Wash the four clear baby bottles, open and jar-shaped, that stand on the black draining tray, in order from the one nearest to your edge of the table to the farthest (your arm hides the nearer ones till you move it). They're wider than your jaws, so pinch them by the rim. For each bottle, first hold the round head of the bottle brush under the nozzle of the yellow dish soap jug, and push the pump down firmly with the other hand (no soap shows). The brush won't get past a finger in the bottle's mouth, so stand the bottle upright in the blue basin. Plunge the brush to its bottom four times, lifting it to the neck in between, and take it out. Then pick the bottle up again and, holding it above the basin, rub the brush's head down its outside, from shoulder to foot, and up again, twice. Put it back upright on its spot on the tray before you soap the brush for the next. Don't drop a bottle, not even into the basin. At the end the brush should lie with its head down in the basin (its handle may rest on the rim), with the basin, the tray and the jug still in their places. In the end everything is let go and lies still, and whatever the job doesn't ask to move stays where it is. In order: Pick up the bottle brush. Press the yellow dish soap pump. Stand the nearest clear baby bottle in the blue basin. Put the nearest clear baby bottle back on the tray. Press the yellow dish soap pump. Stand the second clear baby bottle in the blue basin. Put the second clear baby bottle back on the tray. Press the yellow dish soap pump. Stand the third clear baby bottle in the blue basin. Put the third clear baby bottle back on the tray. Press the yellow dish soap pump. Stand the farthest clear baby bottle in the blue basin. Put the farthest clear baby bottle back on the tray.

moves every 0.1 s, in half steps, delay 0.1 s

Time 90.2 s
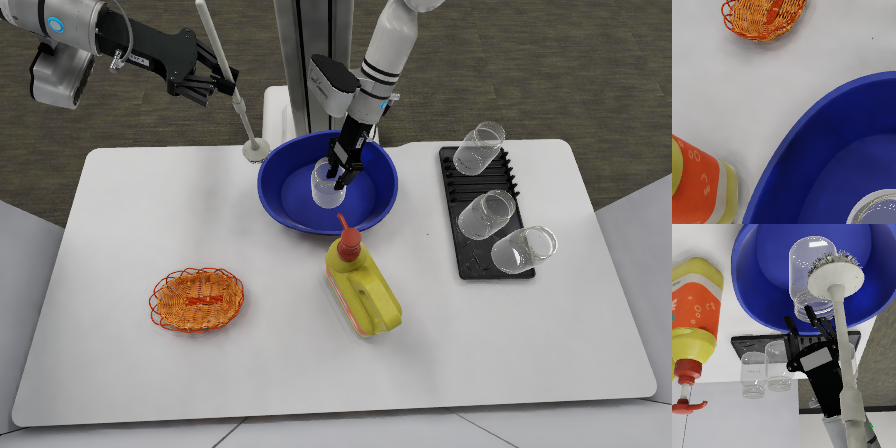C569 R471584334589546495505501600016e383543389 L505635326471589464456521587026e578541364

L500472498
L500472498
L500482496
L500494496
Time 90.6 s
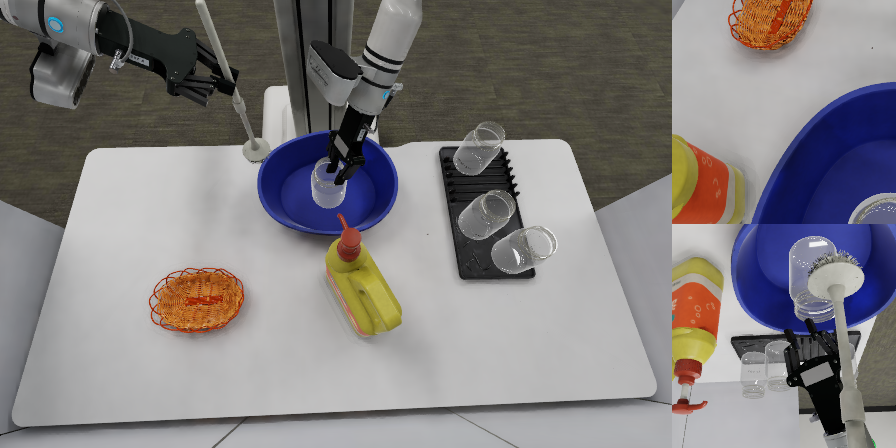C569 R471584334589546495505501600016e383543389 L505631326471589464456521587026e578538363

L498498498
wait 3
L510496504e512500506
L540490515502498502500e543500525
L579484528e583496550
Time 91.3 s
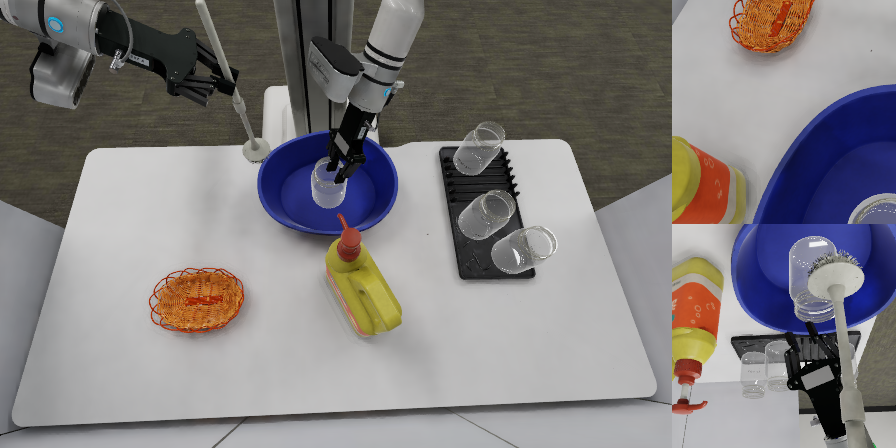C569 R471584334589546495505501600016e383543389 L507629327469588464456520588026e583538367

L609478543e602490575
L615476551e602482587
L601478551500498496500e582478582
L567486536e551484555
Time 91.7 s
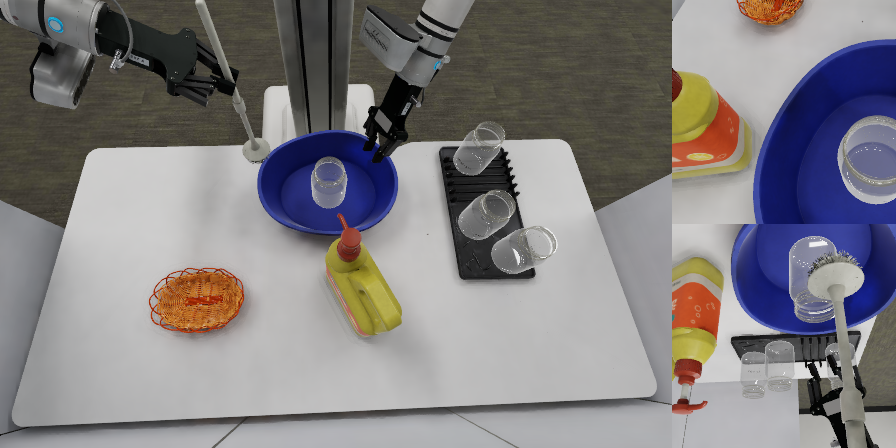C569 R471584334589546495505501600016e383543389 L527624336470588464456520587026e598536378

L530496515e521492525
L508500502
hold
hold
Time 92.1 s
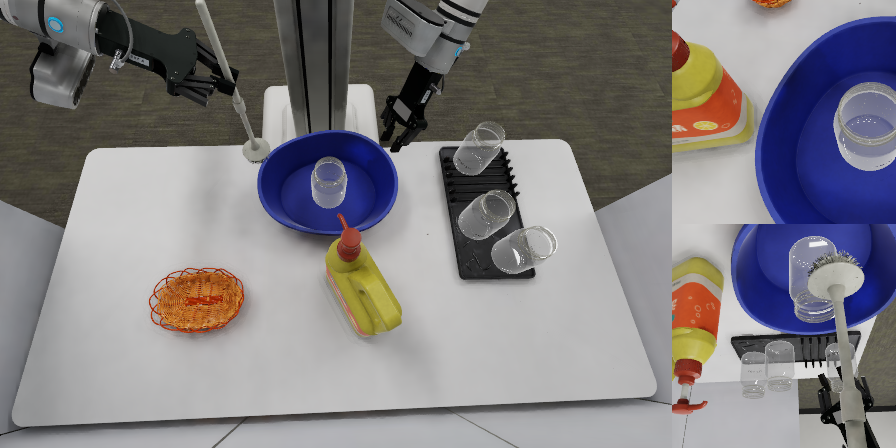C569 R471584334589546495505501600016e383543388 L530623338471589464456520587026e603534383

hold
R514504494e504502492
R550514487502502502490e515504474
R596518483e527506453
R628512485e540506439
R636506494e544506437
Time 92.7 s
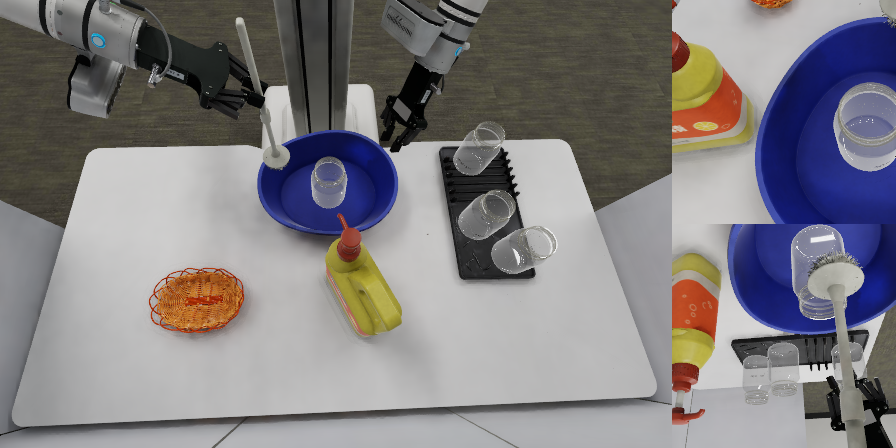C569 R487588331588548494507498600016e387544382 L530623338471589464456521587026e603534383

R620498505496496498490e541502447
R580494510494494498490e529500465
R536494505e512500484
R510498502
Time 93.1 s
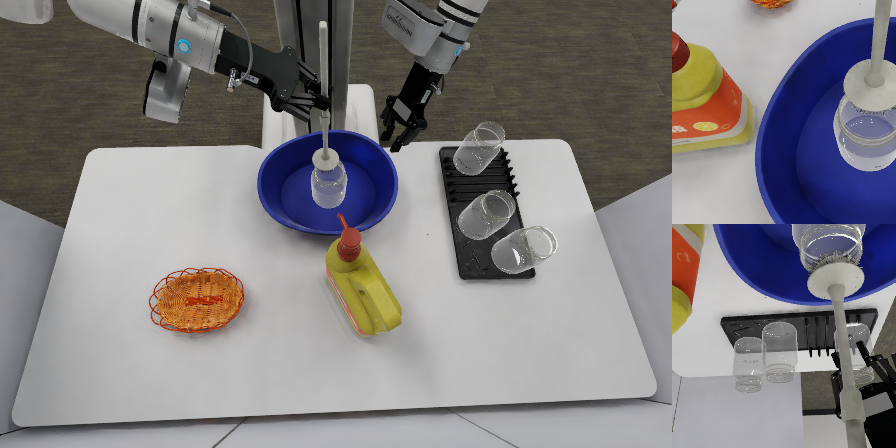C569 R503588332588547495505501600016e393544374 L530623338471589464456521587026e603534383

hold
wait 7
R502508500
R504516502
R502524500
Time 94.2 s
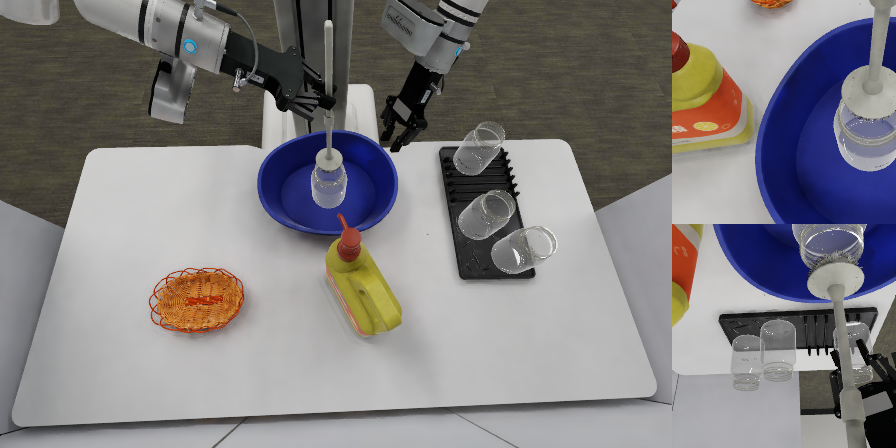C569 R505589333588547496504501600016e394545374 L530623338471589464456521587026e603534383

R500530498
R498532500
R498532502
R498532502
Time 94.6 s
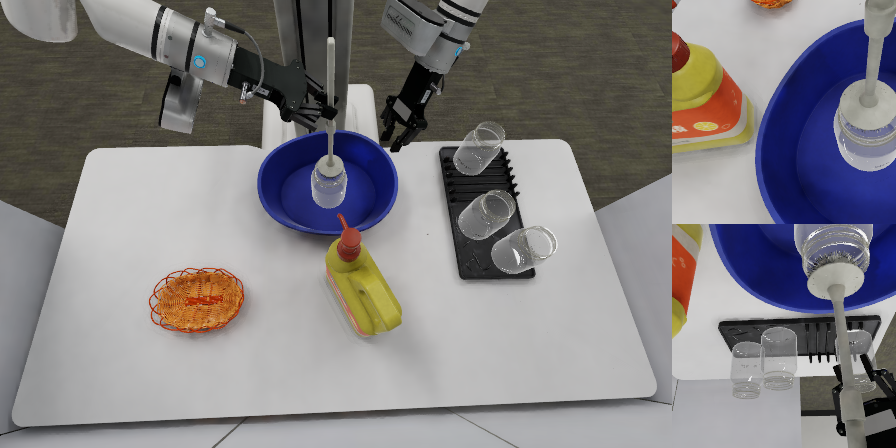C569 R505594332588546495504502600016e395548375 L530623338471589464456521587026e603534383

R498532502
R498528502
R498530502
R498532502
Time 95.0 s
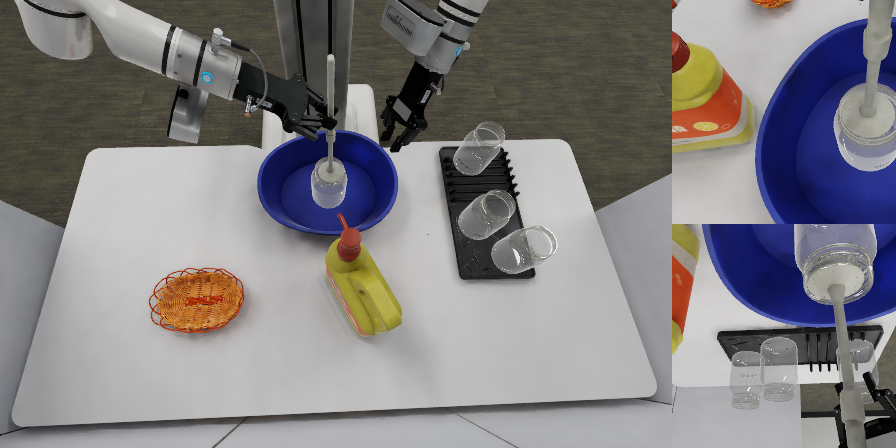C569 R505600332588546495504502600016e397551376 L530623338471589464456521587026e603534383

R498532502
R498532502
R498532502
R498530502
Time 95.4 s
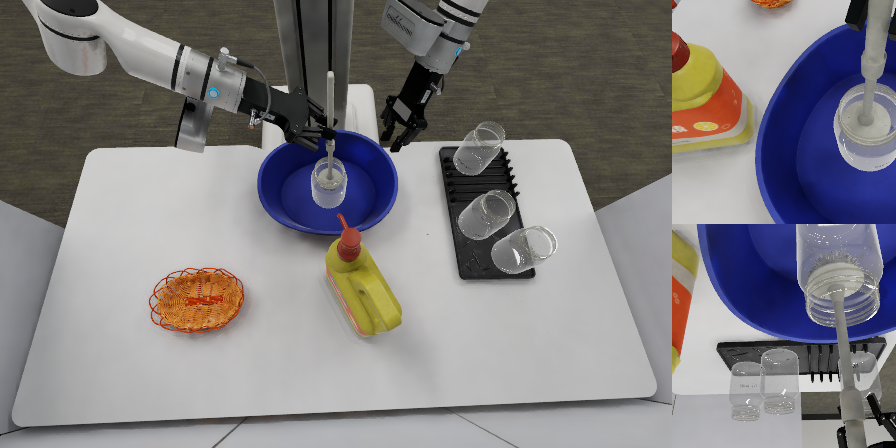C569 R505606332588547495504502600016e400555377 L530623338471589464456521587026e603534383

R498530502
R498530504
R500530502
R500530502
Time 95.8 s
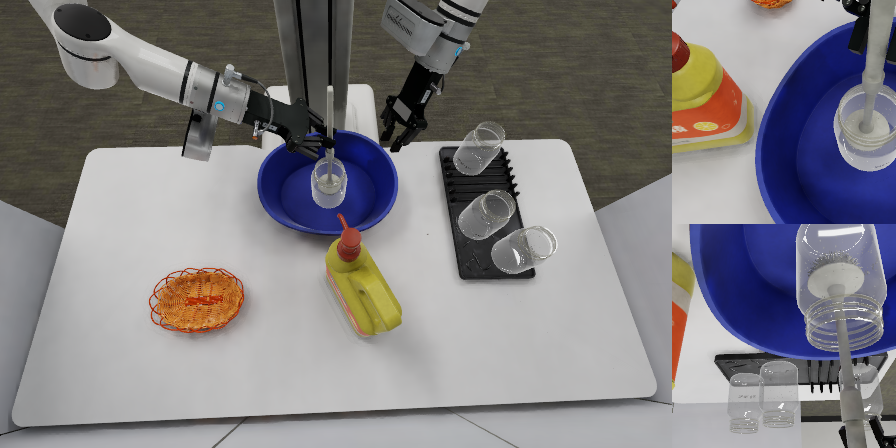C569 R505612332588547495504502600016e402557378 L530623338471589464456521587026e603534383

R500528502
R498528502
R498530502
R498530502
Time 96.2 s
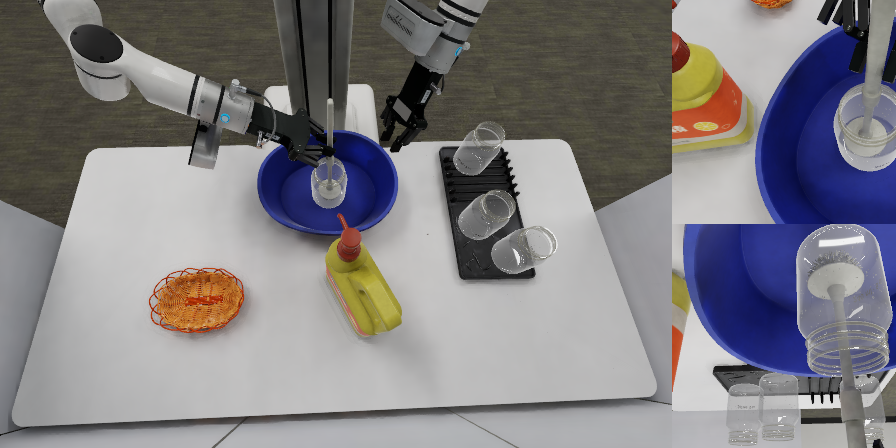C569 R504618332588547495504502600016e405560378 L530623338471589464456521587026e603534383

R500518502
R500506502
R500490502
R498478502
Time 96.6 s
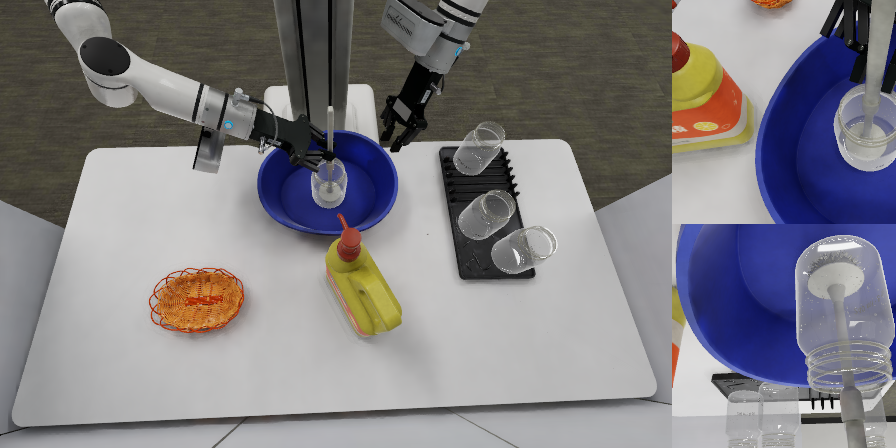C569 R505620333589546496505500600016e406561379 L530623338471589464456521587026e603534383

R494474498
R492476498
R494474498
R494474498
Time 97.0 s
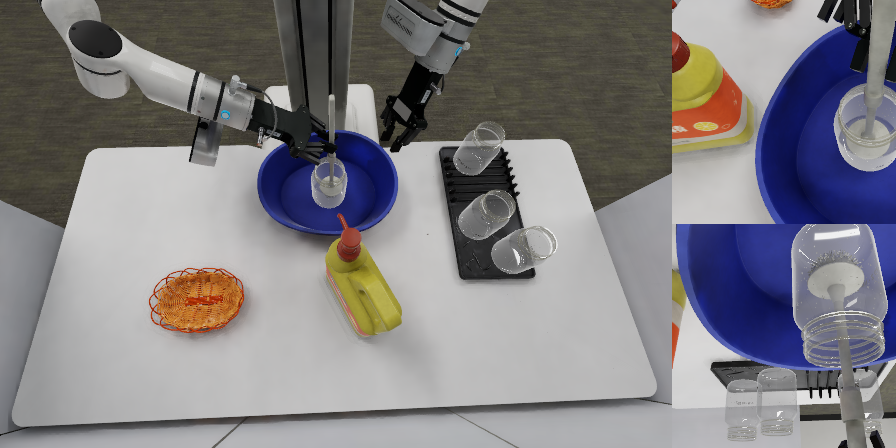C569 R505613333589546496505500600016e403558378 L530623338471589464456521587026e603534383

R494474498
R494472498
R494472498
R494474496
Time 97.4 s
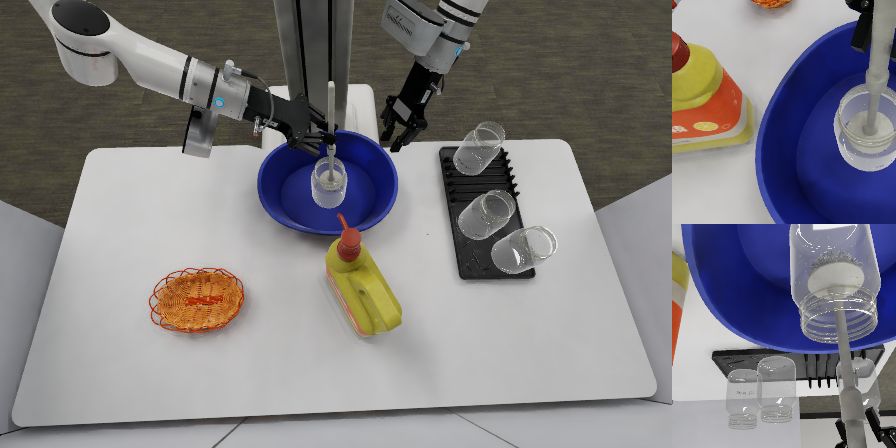C569 R505608333589546496505500600016e400556378 L530623338471589464456521587026e603534383

R496474496
R496472498
R496470498
R496472496
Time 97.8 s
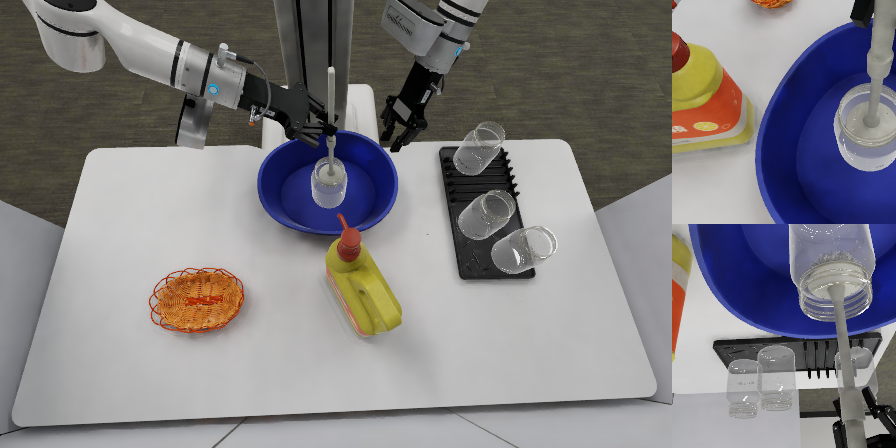C569 R505602333589546496505500600016e398553377 L530623338471589464456521587026e603534383

R496472496
R496496496
R496518496
R496530500
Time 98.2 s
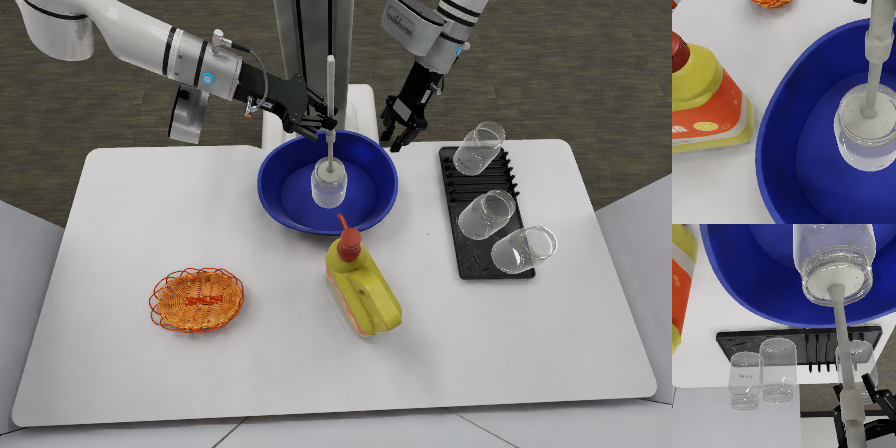C569 R505600332588546495505502600016e397552376 L530623338471589464456521587026e603534383

R498532504
R498532502
R498532502
R498532502
